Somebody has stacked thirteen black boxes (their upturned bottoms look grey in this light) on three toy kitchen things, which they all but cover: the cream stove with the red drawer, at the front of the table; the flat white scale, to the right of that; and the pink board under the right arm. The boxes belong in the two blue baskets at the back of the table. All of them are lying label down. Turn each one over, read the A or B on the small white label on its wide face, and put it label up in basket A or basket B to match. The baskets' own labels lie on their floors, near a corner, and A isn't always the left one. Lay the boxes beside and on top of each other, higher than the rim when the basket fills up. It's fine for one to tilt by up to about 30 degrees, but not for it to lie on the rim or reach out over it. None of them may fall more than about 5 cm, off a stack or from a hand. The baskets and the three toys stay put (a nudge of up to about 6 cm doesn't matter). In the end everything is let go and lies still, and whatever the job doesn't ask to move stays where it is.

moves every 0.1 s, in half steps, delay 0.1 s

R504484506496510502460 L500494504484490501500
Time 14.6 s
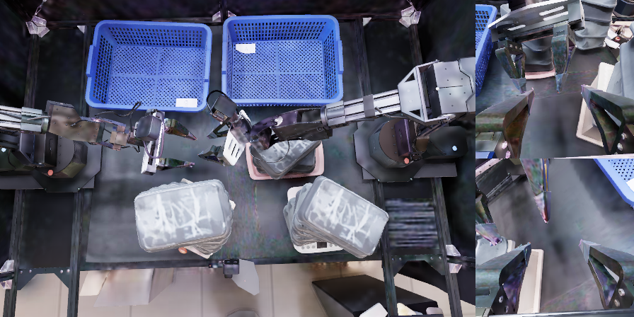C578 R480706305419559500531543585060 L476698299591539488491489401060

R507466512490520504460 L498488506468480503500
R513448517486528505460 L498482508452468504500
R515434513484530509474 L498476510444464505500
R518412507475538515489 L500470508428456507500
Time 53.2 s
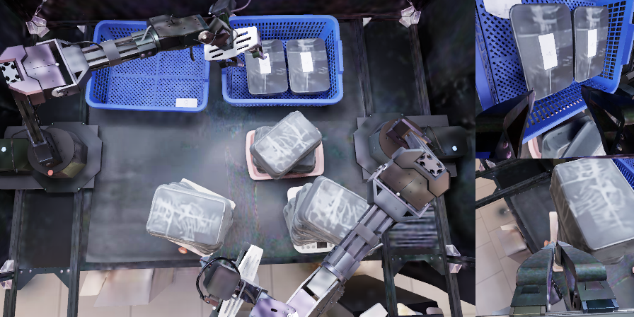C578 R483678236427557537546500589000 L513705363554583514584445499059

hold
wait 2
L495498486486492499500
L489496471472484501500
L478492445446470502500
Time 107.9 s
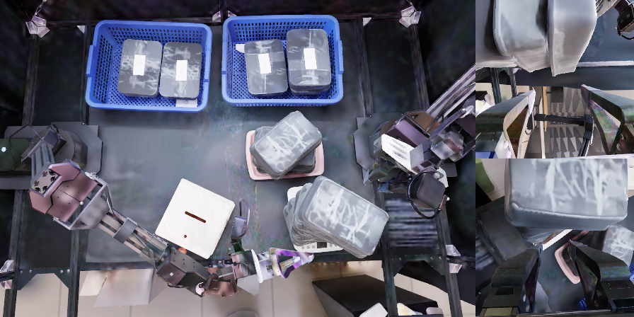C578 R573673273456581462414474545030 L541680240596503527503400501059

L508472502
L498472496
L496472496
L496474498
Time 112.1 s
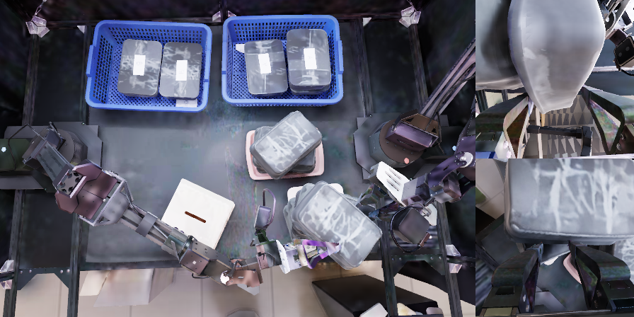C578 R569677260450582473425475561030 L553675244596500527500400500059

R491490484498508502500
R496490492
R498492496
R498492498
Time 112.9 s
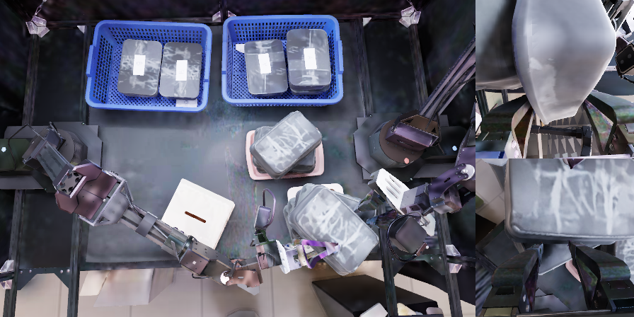C578 R567676257449582475428475565030 L553675244596500527500400500048

L500500500500500500460
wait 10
R504496506 L488484497
R512494511 L478470495
R519488521 L448442504486502499490
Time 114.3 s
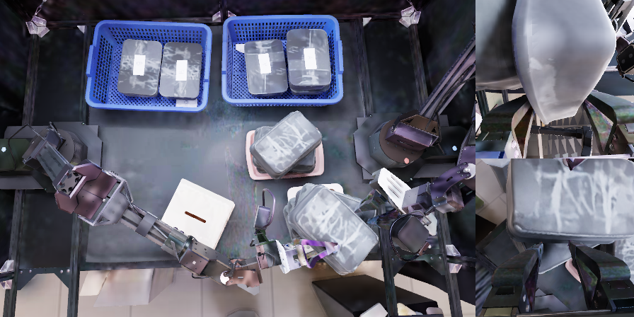C578 R568675257448582474428475565030 L552675244596501527501400500048

R527486525 L422416507472506499490
R516478537498510498500 L398400533436504493490
R504474544496520496500 L389408557408502490490
R476468553490538496500 L402428586394492489490
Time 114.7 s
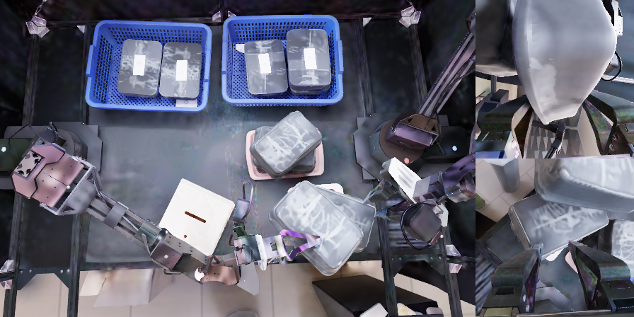C578 R572672262448582475430476567030 L539664248597506525499404527048

R453464560486552493500 L417444600390482489490
R439460561484556495500 L433462619390470489490
R435460559484556497500 L438474623392464489490
R432462553490544502500 L440482625394458487490
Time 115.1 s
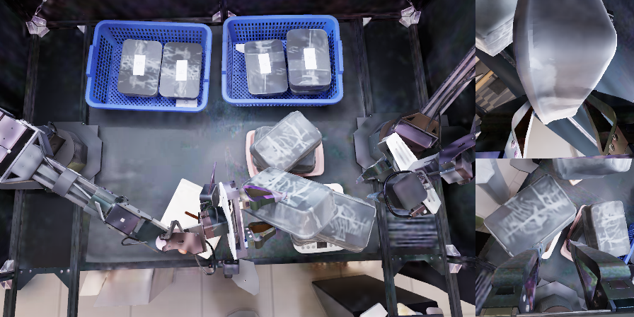C578 R564664272444581483452485586030 L525653265594516529485444581048

R430462549496532506500 L438486625394454487490
R432466543506516510500 L436496625397450485490
R434468537509506512500 L434502623399448483490
R441472529511500513500 L435508621401442482490
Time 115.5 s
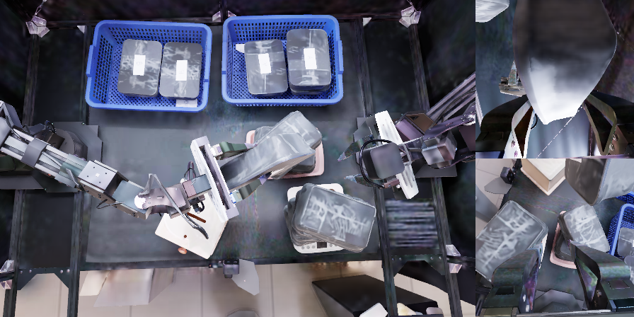C578 R552657281438578492468485594030 L514649287587531540457506590048

R447476528514498511500 L431514619403438480490
R455480522512496509500 L431520609407436480490
R463484516510498506500 L431520601411436480490
R471488515508498506500 L442520580427446483490
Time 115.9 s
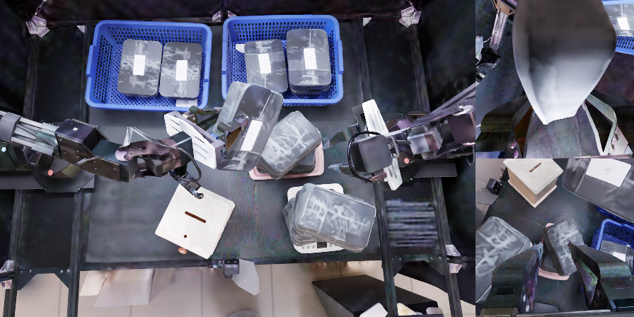C578 R544652285432574496468476592030 L502649308574546548433557549048

R475492513506498504500 L453520564441454485490
R484496509 L464520544454464488490
R490500506 L475520533462470490490
R494504502 L487518517478482495490
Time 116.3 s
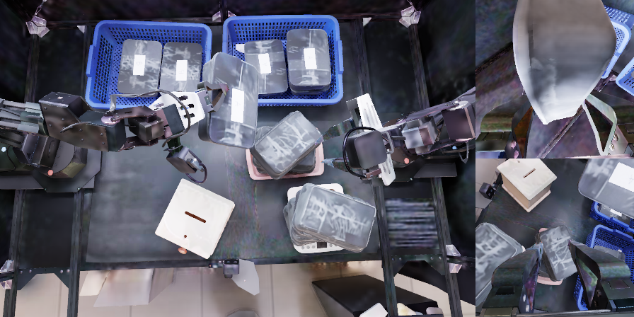C578 R541650287430572497468473591030 L493650320566556550432573508048

R494504500 L496514506488492497490
R496504502 L502512500494498498490
R496502502 L504510498
R496504500 L504514498
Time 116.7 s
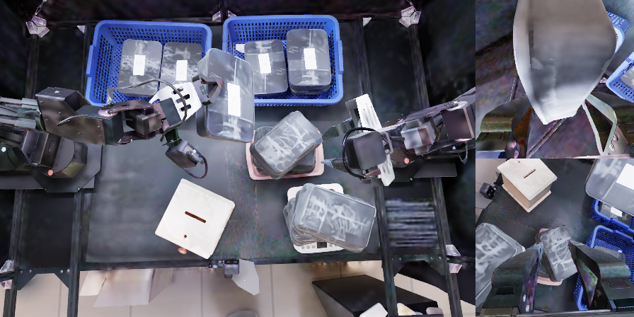C578 R540651287431572497468473591030 L491651322564558550433574501048

L504510498
L504510500
L504508498
L504506498
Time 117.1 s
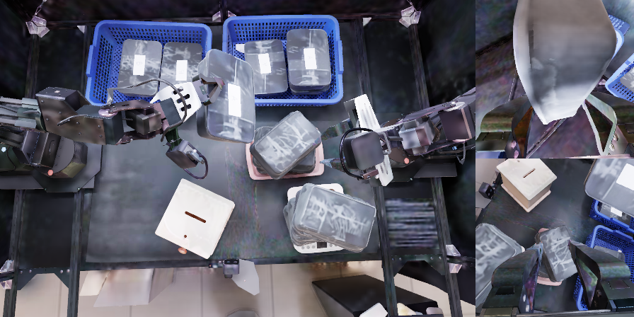C578 R540651287431572497468473591030 L492651321565558549434575499048

L502506498
L502504498
L500504500
hold
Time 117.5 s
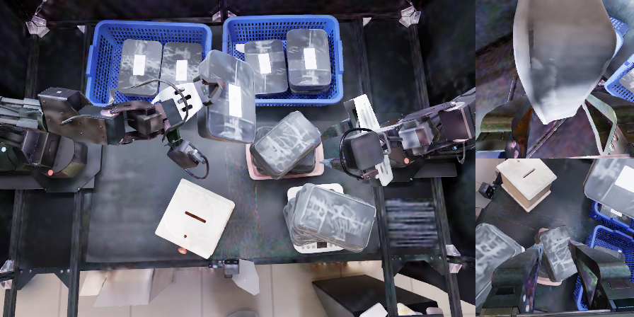C578 R540651287431572497468473591030 L492652321564558549433574499048

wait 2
R506506498500496498500 L507510516500500502490
R510510498500492494500 L513520533
R516518497500488490500 L525542567500498506490
R522524499499488488500 L534556590500498508490
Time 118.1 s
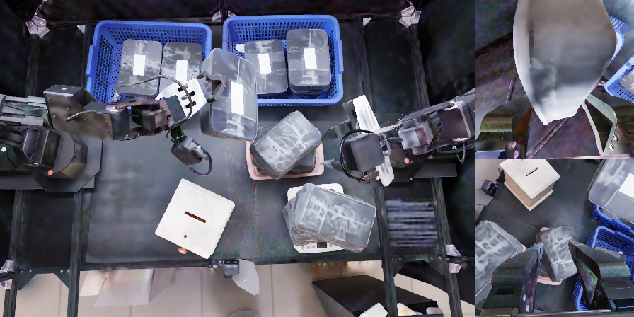C578 R540652286432573495464473589030 L494655325564559549432574499048

R530534495499482484500 L541572610498498508490
R536544494499478480500 L545578620498500506490
R544550490495472478500 L545580624498502504490
R548554490493468476500 L547580622
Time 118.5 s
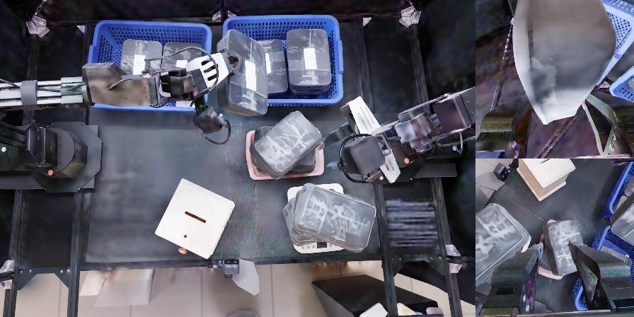C578 R545656285440579487450476583030 L501668344560563549429570498048

R553558488491466474500 L551576620498504500490
R557560485489466471500 L553570618500506496490
R559560481485462473500 L547568606500504494490
R559560481483462473500 L546564592500502492490
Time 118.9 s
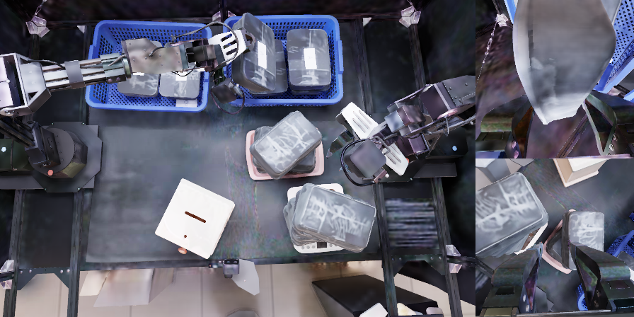C578 R553665284456586473430487570030 L509685366560565547427568499048

R559558481481464475500 L540560554500502494490
R559556477477464475500 L533556525502502494490
R557552475475468477500 L530546507502502494490
R555550474471472477500 L528542499502502494490
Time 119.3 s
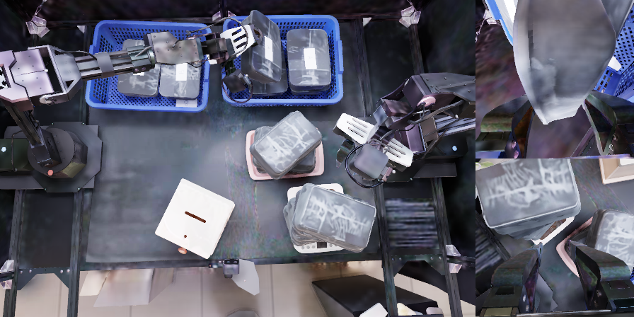C578 R561674281475586456415502552030 L515699376561564547428569499048

R549544474471478477500 L524532495
R545540474469486477500 L518522493
R537532474471494477500 L514510493
R533528473473500479500 L514504493
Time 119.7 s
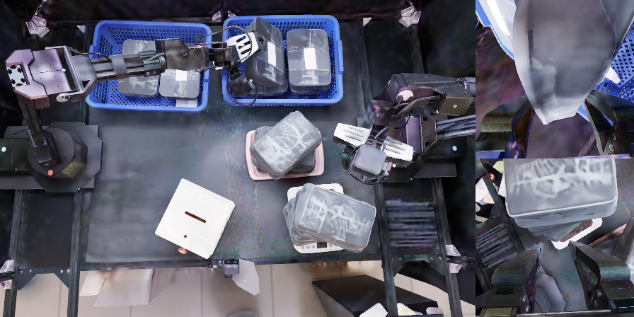C578 R568681278490581442410518540030 L517708377561563547428570499048

R525520477477502481500 L512494491
R521516483483502485500 L510492492
R517512483485502485500 L508492492500502498514
R517512485487502487500 L508490492500502498512
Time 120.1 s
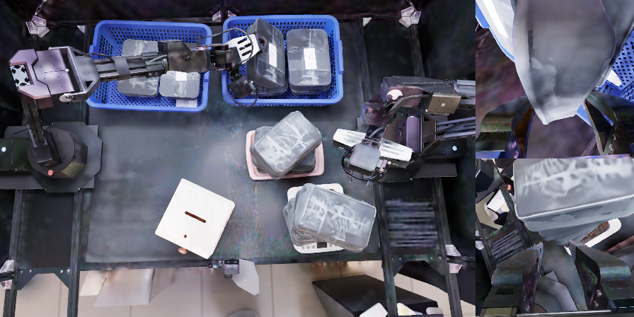C578 R571684276495575434413530539030 L518709377562563548429570500049

R513508487488502489500 L508492490500502498510
R512506491492500492500 L508486492
R510504492494500494500 L488484491502502500500
R510504494494500496500 L468486493502502504500
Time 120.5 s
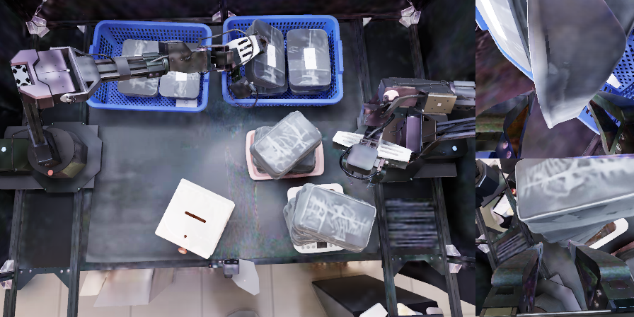C578 R572685275497572431414534539030 L518709376562563547428570500059

R510504492494498496500 L446476498500500506500
R510504492496498496500 L434468503500498506500
R506502494 L440448507500496500500
R504500496 L450436510500496496500
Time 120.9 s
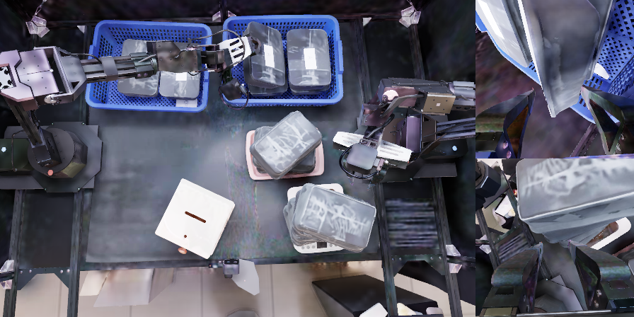C578 R572685275497572430415535539030 L511706375560565546426567502059

R504500496 L464438510500498494500
L472450507498498494500
L478472505
L484488507
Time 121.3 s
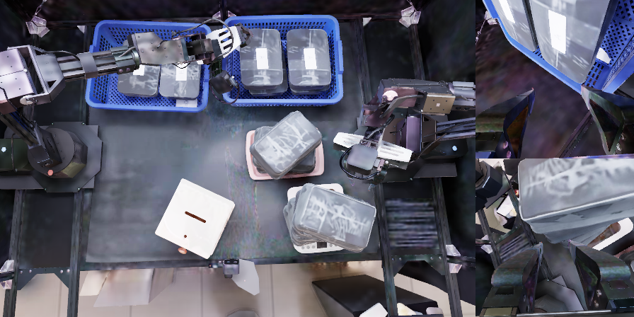C578 R573685274498571430415536539030 L507696375562563546428570502059

L488498507
L488500507
L488498507
L490496508
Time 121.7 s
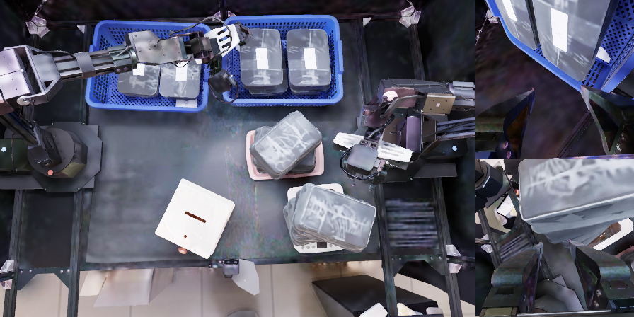C578 R573685274498571430415536538030 L506696375562563546428570501059

L492496508
L494498504
hold
hold
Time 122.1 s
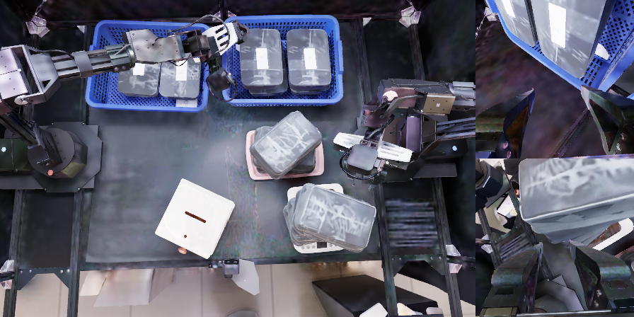C578 R573685274498571430415536538030 L505695376562563547428570500059

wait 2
L505498476506508504500
L508494454512516507500
L516492421519528513500
L523486393523536515500
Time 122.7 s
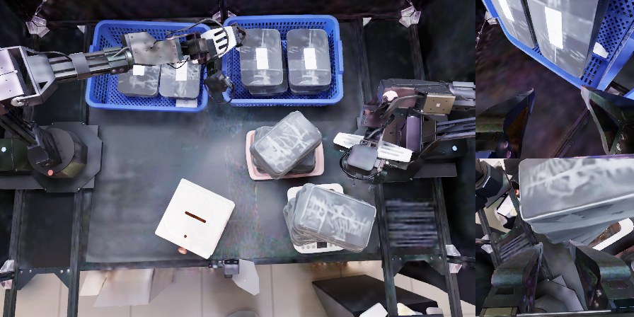C578 R573685274498571430415536538030 L504695373562563547426567507059

L528484369529546517500
L529480353535550518500
L529478347539552516500
L529480343541554514500
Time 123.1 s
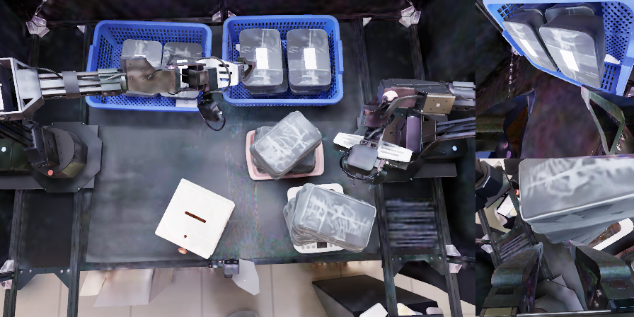C578 R573685274498571430415536538030 L509691351568561541426556538059

L527480347544554512500
L527480347544554512500
L527482349548552510500
L527482347548552508500
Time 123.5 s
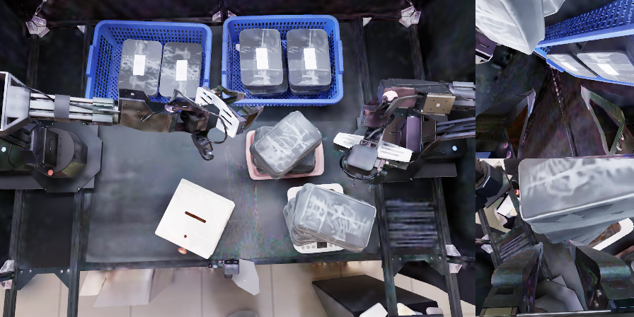C578 R573686274498571430415536538030 L513687324576557533441536572059

L529480345552552504500
L533478347552550502500
L537480347558548499500
L539480346562548497500
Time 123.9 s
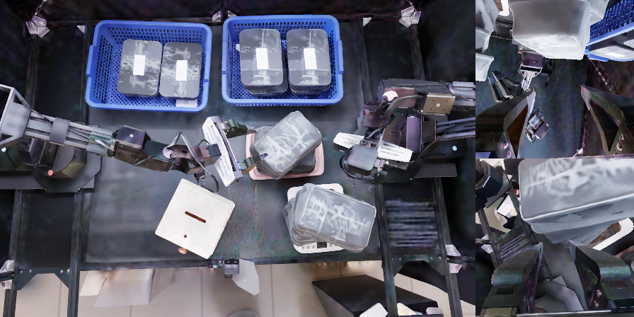C578 R573686274498571430415536538030 L517683298583550525466509594059

L543484346570546495500
L545484348576544493500
L549488350588538492500
L553494354596534492500
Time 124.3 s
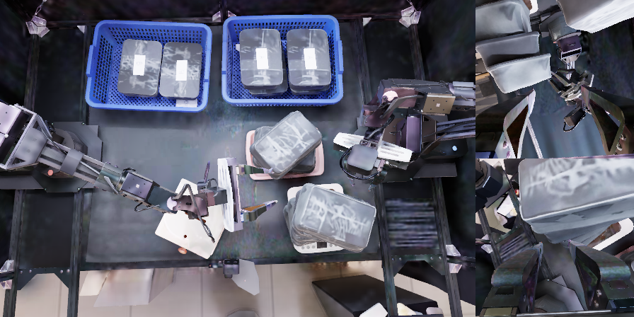C578 R573686274498571430415536538030 L524680272590538520493468594059

L556500370604526493500
L557504386609518491500
L558518411606508493500
L559522425602500495500
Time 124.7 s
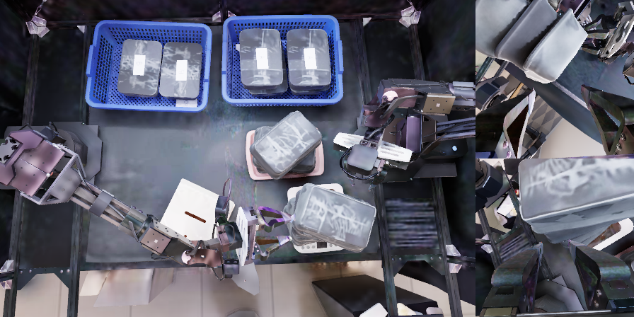C578 R573686274498571430415536538030 L534682251594521525504418557059

L549522442580496496500
L540516456560494495500
L530512465544494494500
L523508471538494496500
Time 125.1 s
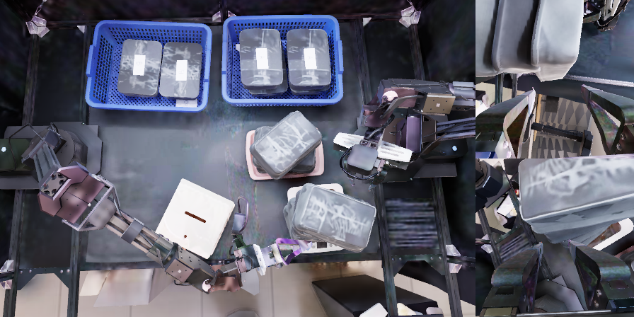C578 R573686274498571430415536538030 L542687243594507534503401514059

L511500476524498495500
L503494482512500497500
L499490484506502496500
L499490484506502496500
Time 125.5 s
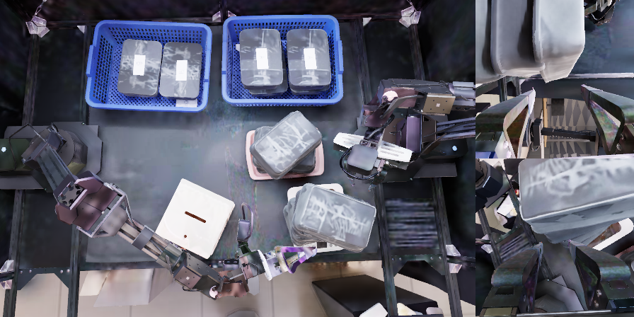C578 R573686274498571430415536538030 L544689241593503537502400502059

L499492484506502498500
L499488488
L497494488
L498496492
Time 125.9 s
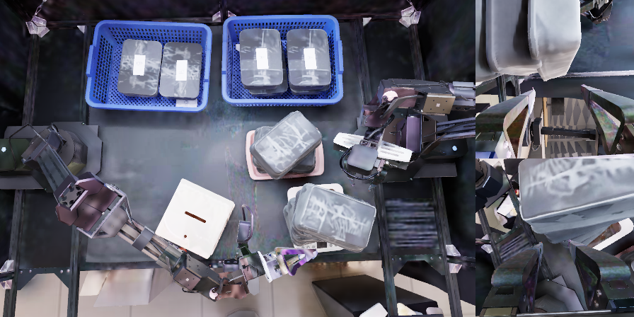C578 R573686274498571430415536538030 L544689240593502537501400501059

L498498496
hold
hold
hold
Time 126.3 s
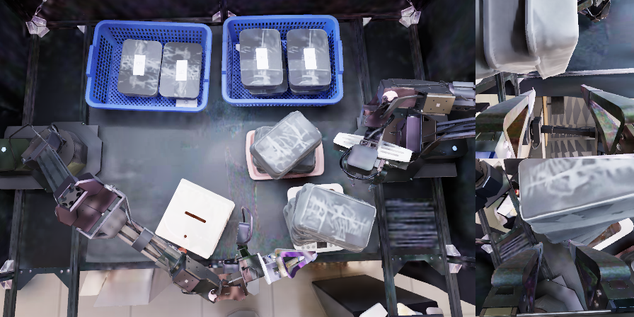C578 R573686274498571430415536538030 L544688239593501536501400500059

R500502492 L514500507
R501506482 L529504515
R501508474 L543506522
R503508468 L552506536
R501510468498502498500 L548502536
